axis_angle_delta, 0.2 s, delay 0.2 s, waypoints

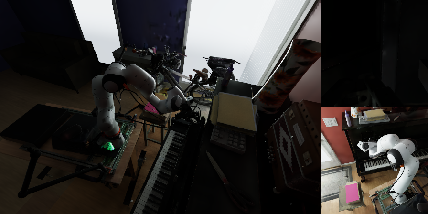R 180 -623 255, -9 -62 -78, 11 77 -63, 46. Camera -556 -518 1102, 69 17 -70, 23 -97 0

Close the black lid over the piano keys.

position: -0.3 -1.1 -1.5; rotation: 0.80 0.26 -0.53 0.3; gripper: 4.6
